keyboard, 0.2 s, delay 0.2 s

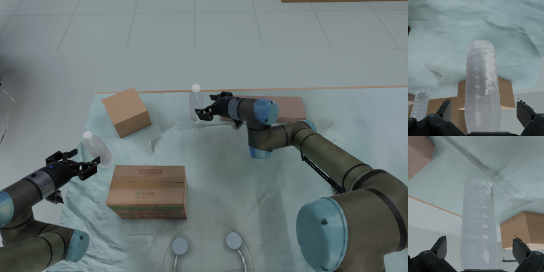R -2 754 633, -64 54 55, -65 0 -76, 88. L -397 749 404, 30 53 79, -94 0 35, 87. Camera 887, 0 84 54, 100 0 0

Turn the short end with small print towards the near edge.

R> d5 r13 s23 i1 q2 l2 x6 L> d9 r13 s19 k3 e9 j4 x15
